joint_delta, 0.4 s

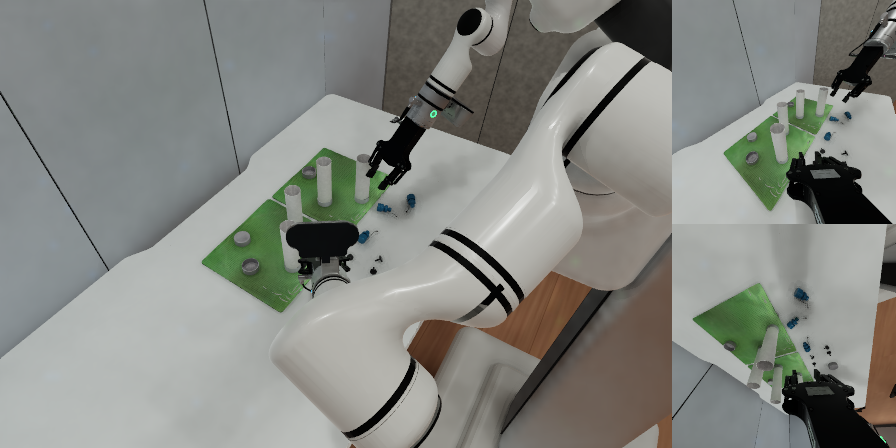R joints 71 68 -7 106 3 -15 83, 329 -64 137, 29 50 -82, -90 42 -6, 38. L joints -17 -73 161 88 130 -16 -177, 327 147 101, 52 -62 -59, -78 -62 -5, 26. Camera 22 571 747, 37 -57 -73, -84 -54 0

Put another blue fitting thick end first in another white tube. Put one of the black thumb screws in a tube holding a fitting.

R609610399288516725470499 L398512555516485596452499
